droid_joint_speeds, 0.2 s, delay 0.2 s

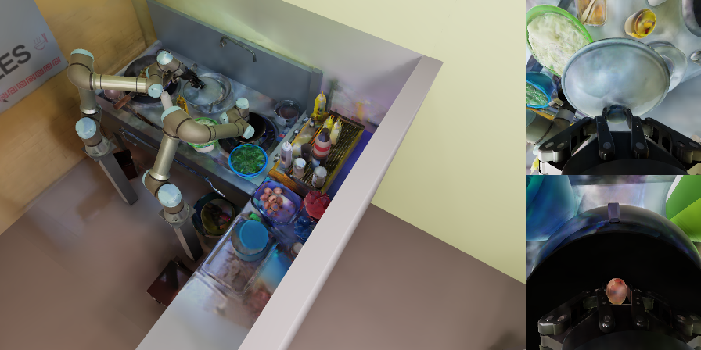R joints 83 -57 91 -125 -90 -10, 666 -319 39, -1 0 -100, -5 100 0, 41. L joints 46 -76 89 -138 -84 -8, 629 -13 335, 48 -31 -82, 55 84 0, 41. Camera -435 -1386 1998, 41 34 -85, 64 -77 0

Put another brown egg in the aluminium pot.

[0.00, 0.00, 0.00, 0.00, 0.00, 0.04, 0.45, 0.00, 0.00, 0.00, 0.00, 0.00, 0.00, 0.99]
